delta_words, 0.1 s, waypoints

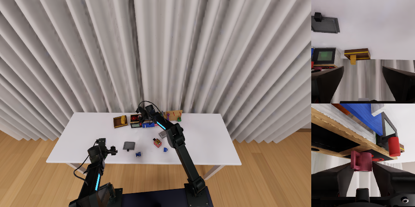R -140 905 670, -63 64 43, -56 0 -83, 31. L -341 862 376, -6 64 77, -100 0 -8, 67. Camera 1016, 0 73 68, 100 0 0

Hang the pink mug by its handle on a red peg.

R left 1 up 35 near 1 tipaway 0 close 13 L right 1 open 1
